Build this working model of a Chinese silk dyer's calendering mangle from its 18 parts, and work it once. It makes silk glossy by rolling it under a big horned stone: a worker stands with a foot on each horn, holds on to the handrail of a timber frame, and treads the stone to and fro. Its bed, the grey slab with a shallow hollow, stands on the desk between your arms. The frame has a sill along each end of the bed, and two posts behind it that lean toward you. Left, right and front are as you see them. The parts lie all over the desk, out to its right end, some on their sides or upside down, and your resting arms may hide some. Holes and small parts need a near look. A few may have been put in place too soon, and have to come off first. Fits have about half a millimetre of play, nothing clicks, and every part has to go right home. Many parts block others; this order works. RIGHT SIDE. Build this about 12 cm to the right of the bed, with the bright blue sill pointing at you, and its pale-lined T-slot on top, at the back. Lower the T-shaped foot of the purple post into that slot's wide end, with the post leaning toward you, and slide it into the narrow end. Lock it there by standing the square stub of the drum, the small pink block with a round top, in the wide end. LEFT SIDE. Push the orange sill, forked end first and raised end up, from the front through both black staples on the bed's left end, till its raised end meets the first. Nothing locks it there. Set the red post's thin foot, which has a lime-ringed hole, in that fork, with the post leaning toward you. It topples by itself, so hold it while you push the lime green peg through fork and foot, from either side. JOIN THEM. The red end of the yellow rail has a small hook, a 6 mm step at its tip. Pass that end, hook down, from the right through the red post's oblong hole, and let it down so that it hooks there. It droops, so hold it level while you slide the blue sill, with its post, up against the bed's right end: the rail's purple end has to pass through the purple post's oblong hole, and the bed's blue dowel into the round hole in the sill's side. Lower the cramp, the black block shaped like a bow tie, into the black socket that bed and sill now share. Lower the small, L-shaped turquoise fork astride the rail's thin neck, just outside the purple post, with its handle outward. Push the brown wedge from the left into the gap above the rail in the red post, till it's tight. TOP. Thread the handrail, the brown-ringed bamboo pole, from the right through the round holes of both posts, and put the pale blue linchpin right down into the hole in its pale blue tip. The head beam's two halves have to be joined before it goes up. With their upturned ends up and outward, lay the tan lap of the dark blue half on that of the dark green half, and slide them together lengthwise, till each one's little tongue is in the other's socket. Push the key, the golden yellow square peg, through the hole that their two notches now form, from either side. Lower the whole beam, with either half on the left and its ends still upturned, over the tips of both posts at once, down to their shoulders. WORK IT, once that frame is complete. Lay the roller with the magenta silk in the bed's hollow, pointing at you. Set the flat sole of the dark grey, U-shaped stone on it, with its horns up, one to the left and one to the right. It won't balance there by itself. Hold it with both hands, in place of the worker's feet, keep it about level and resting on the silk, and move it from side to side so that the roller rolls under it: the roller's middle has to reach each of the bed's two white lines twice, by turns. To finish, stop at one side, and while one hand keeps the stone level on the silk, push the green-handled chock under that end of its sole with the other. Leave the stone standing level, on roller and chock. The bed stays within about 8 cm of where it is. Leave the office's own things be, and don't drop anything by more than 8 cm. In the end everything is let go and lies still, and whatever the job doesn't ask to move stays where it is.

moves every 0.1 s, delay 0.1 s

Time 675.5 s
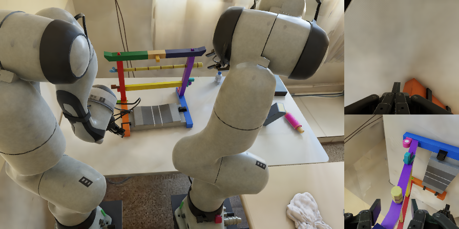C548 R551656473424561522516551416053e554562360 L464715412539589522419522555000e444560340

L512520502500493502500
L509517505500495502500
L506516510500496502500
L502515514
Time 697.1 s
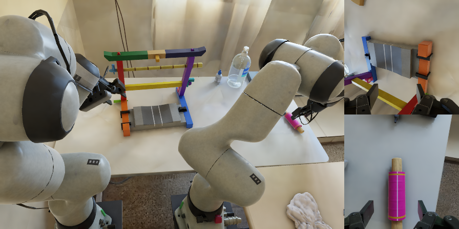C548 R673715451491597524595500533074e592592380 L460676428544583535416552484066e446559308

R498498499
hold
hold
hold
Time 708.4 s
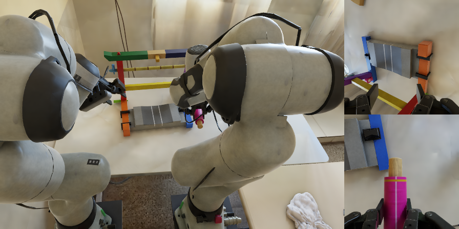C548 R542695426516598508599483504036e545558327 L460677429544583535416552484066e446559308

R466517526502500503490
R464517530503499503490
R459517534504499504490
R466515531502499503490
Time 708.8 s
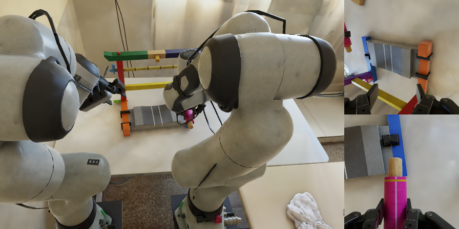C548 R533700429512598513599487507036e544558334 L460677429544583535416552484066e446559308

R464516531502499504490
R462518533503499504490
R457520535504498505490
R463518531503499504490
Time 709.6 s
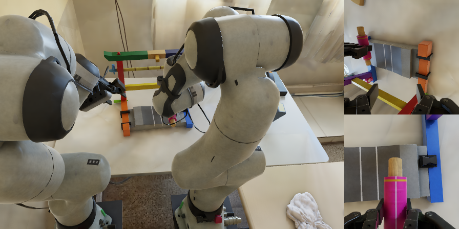C548 R513708439502598521599495515036e538560352 L460677429544583535416552484066e446559308

R467518528502499502490
R472516526502499502490
R476513524
R480511522502499501490
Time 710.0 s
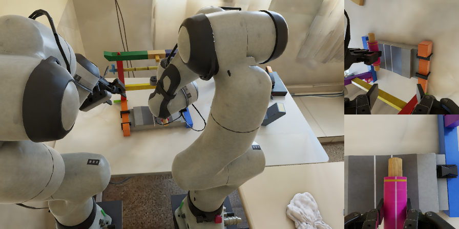C548 R505712443498597523598498518036e536562360 L460677429544583535416552484066e446559308

R482510520
R483509519502500501490
R484509519502500501490
R485509519
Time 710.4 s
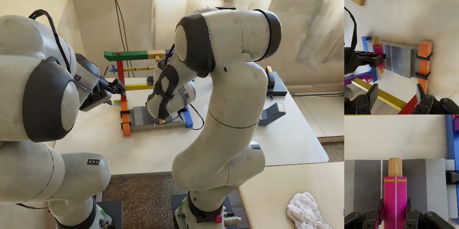C548 R502713445496597524598499519036e534563363 L460677429544583535416552484066e446559308

R487509519502500500490
R490508518
R492507516
R494507515
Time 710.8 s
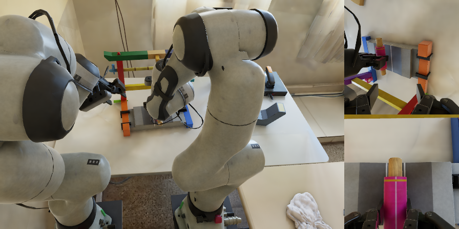C548 R499714446495597525598499520036e533564365 L460677429544583535416552484066e446559308

R495506515
R495505515
R495505515
R496505513
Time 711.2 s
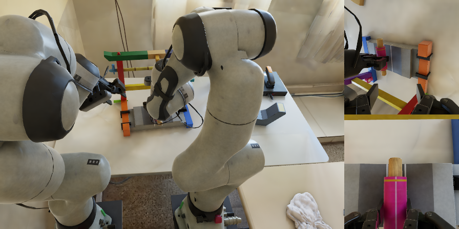C548 R499714447496597525598499520036e533564366 L460677429544583535416552484066e446559308

R497505509
R498504505
R499501501
hold
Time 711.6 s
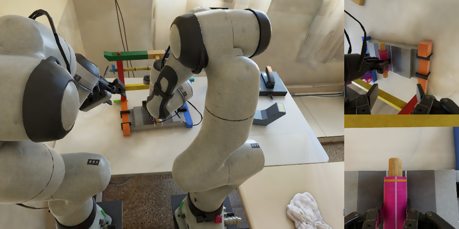C548 R498716450496597526598499519036e532566369 L460677429544583535416552484066e446559308

R501497498
R501497498
R502497498
R501497498
R501497498
R501497498
R501497498
R501497498
R501497498
R501497498
R501497497
R501497497
R501498498
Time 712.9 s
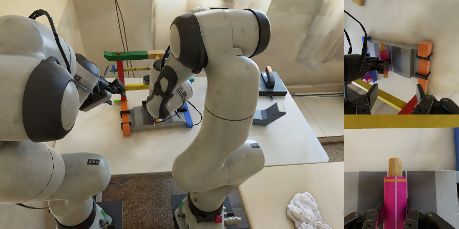C548 R498716450496597526598499519036e532566369 L460677429544583535416552484066e446559308

hold
hold
hold
hold
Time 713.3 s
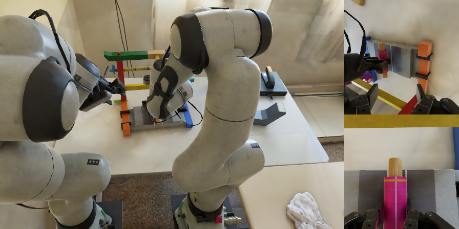C548 R498715449496596526598499519036e532565368 L460677429544583535416552484066e446559308

hold
R501504500
R501507500500500501490
R501508500
R500510500
R499513500
R498513501
R497512502
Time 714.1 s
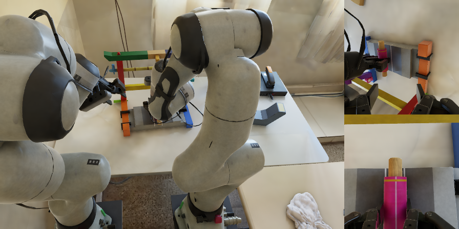C548 R499716449496596526598499519036e532565368 L460677429544583535416552484066e446559308

R496512503
R496511503
R496511503
R496511503
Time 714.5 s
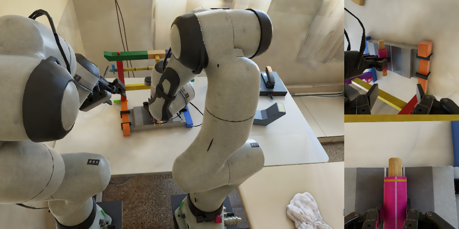C548 R499716448496596526598499519036e532566369 L460677429544583535416552484066e446559308

R496511503
R497508504
R498504505
R498501505
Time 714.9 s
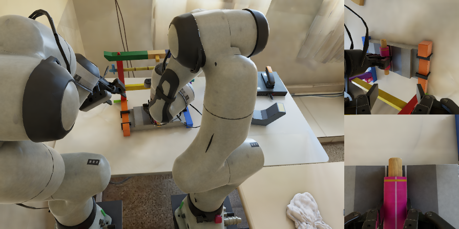C548 R498718448495596526598500519036e531567370 L460677429544583535416552484066e446559308

R499501503
R500501501
R500501501500500501521
R500501501500500501521
R500501501500500501521
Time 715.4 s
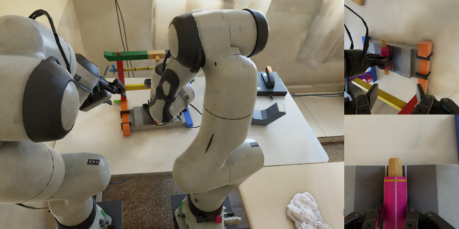C548 R498718448495596526598500519040e531567371 L460677429544583535416552484066e446559308

R500501500500500500514
hold
hold
hold
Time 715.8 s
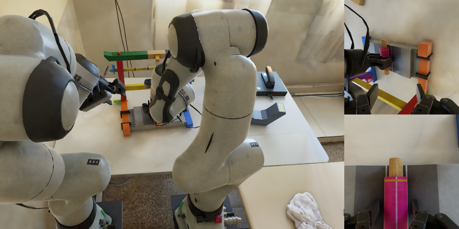C548 R498719448495596526598500519057e531567371 L460677429544583535416552484066e446559308

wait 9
R501494498
R502488496
R504479493499501500500
R507470491499503500500
R511463488499504500500
R515459485499504499500
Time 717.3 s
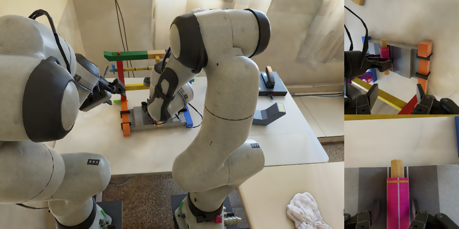C548 R497716448495597526599501517057e532566368 L460677429544583535416552484066e446559308

R526462480498510500526
R535466478497516500526
R542470477497521501525
R545473477496525501512
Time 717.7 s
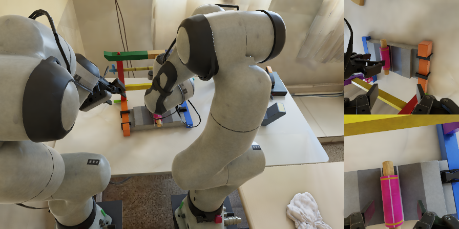C548 R503707446498597524600501506077e536561358 L460677429544583535416552484066e446559308

R545474478497527502500
R544475479497528502500
R544477481498528503500
R544478483498528504500
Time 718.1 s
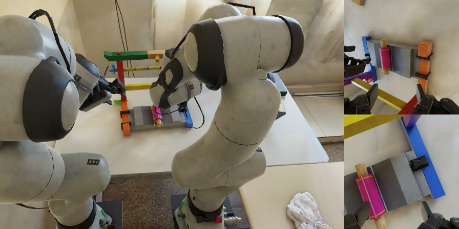C548 R515702443503598521598501480083e539559348 L460677429544583535416552484066e446559308

R544480485499528505500
R543482487500528506500
R542485489501528507500
R541487491502528508500
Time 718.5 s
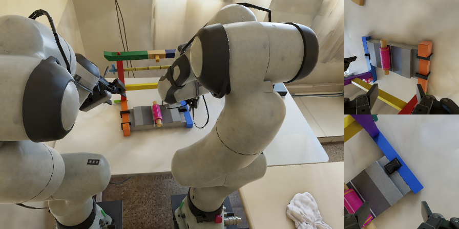C548 R528697442506598519588504454083e541558342 L460677429544583535416552484066e446559308

R541489494502528509500
R540490496502527510500
R537492498503525511500
R532493499503522510500
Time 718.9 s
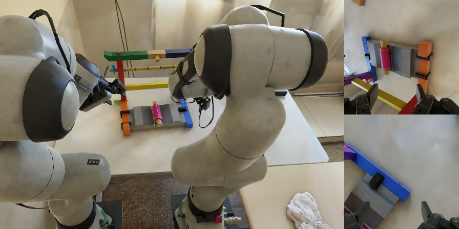C548 R540695443504598519572511431083e543558339 L460677429544583535416552484066e446559308

R526493500503519509500
R516494499503513507500
R512494500503511506500
R510494500503510506500
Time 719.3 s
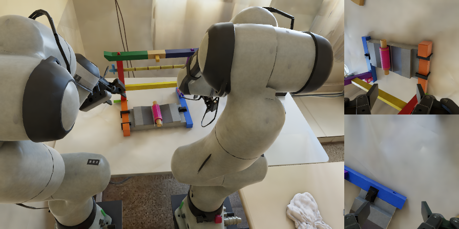C548 R548695444500598520558516420083e545558339 L460677429544583535416552484066e446559308

R510494500502509505500
R510494501502509505500
R510494501502508505500
R510495502502508505500
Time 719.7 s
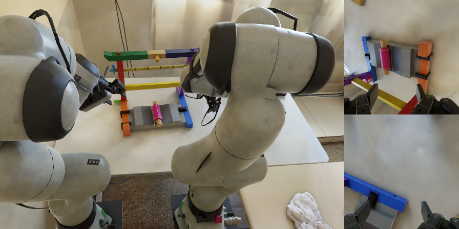C548 R551695444499598521551518416083e545558339 L460677429544583535416552484066e446559308

R510495502502508505500
R508496501502506504500
R505496501502504503500
R502497500502503502500
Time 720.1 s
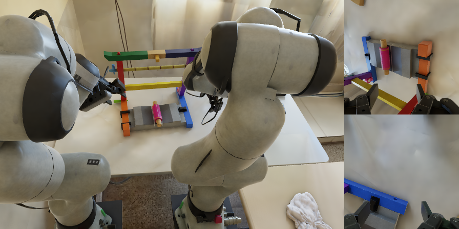C548 R554694445498598521546520413083e546558339 L460677429544583535416552484066e446559308

R501497500501502502500
R501497500501502502500
R501497500501502502500
R500497500
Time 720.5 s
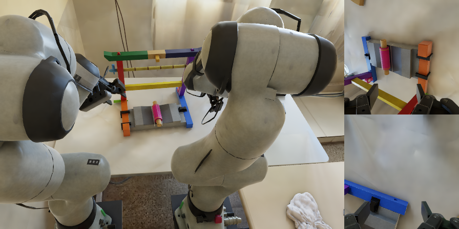C548 R554694445497598522544521413083e546558339 L460677429544583535416552484066e446559308

R500497500
R499498500
R499498500
R500498499
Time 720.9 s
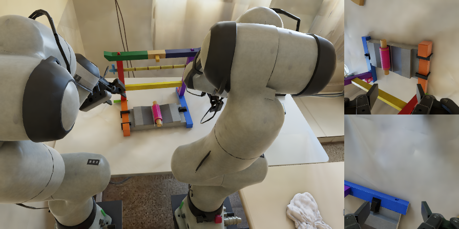C548 R554694445496597522542521412083e546558339 L460677429544583535416552484066e446559308

R500498499
R500498499
hold
hold
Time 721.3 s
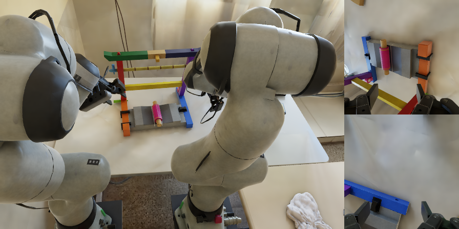C548 R554693445496597522543522413083e546558339 L460677429544583535416552484066e446559308

hold
R499501498
R499501498
R499501498
R499501498
R499501498
hold
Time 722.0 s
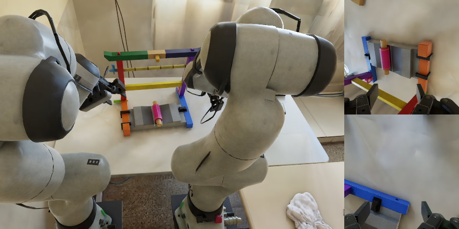C548 R554693445496597523543522413083e546558338 L460677429544583535416552484066e446559308

hold
hold
R512499503501507504500
R524499506501515507500
R537498508500520509500
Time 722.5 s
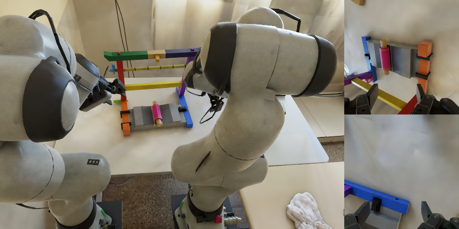C548 R555693445495597523539523411083e546558338 L460677429544583535416552484066e446559308

R544498511500523510500
R547498513499523511500
R548500514498523511500
R549503515496523511500
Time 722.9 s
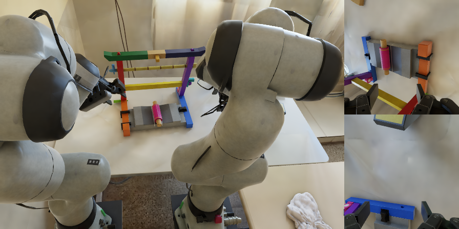C548 R566691446489596527515528405083e548558338 L460677429544583535416552484066e446559308

R551506515495523511500
R553509515493524511500
R555511514492524511500
R557512514491525512500
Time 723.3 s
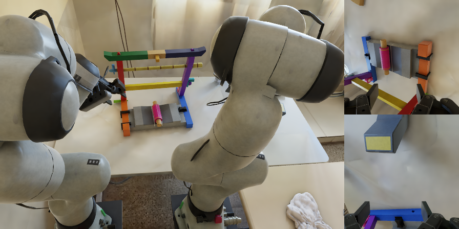C548 R578689447482594529489527404083e550558340 L460677429544583535416552484066e446559308

R558512513490525512500
R559513512489525512500
R560513511489525512500
R561513510488525512500
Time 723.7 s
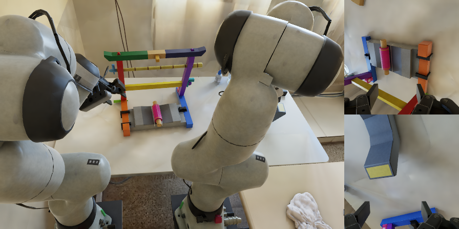C548 R591688449475593529464519409083e553559347 L460677429544583535416552484066e446559308

R562514509487525512500
R563514509486525512500
R564515508486525512500
R564516508485525512500
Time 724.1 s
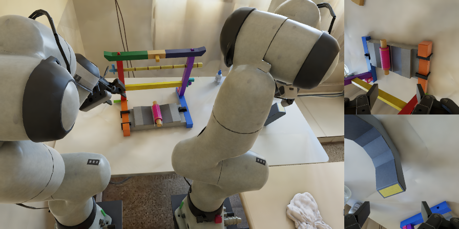C548 R605686450469590529443506418083e557562356 L460677429544583535416552484066e446559308

R564517507484524512500
R563518506484524512500
R559519506484522511500
R548520505486518508500
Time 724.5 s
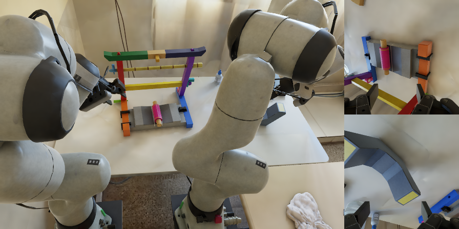C548 R620685451462588528426490433083e562566366 L460677429544583535416552484066e446559308

R542521503486516507500
R537522502487516507500
R534521501487515506500
R530521500489513505500
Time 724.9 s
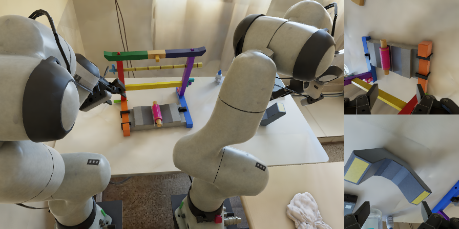C548 R629686452458586528419478446083e568571372 L460677429544583535416552484066e446559308

R527522499489512504500
R524522498489511504500
R523522497489511504500
R523522497490511504500
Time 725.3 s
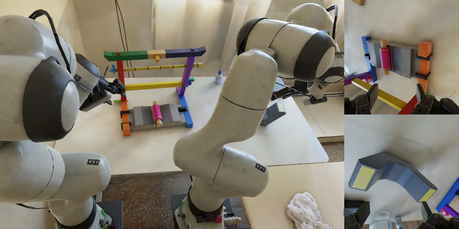C548 R633686452457585529415472455083e571574375 L460677429544583535416552484066e446559308

R523523497490511503500
R522523497490510503500
R519522497490508502500
R516521497491505501500
